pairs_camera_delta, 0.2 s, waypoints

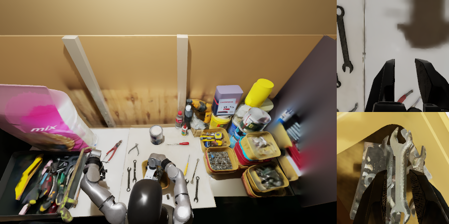R -110 442 935, -13 89 43, -96 -22 16, 23. L -408 397 863, 1 78 62, -99 10 -11, 21. Camera 1051, 2 -66 -75

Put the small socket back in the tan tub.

R: position x=+12 y=-23 z=-36 rotation rx=+3.0 ry=-2.5 rz=-3.2 grip=+1 | L: position x=+0 y=+0 z=+0 rotation rx=+0.5 ry=-0.1 rz=+0.2 grip=-1
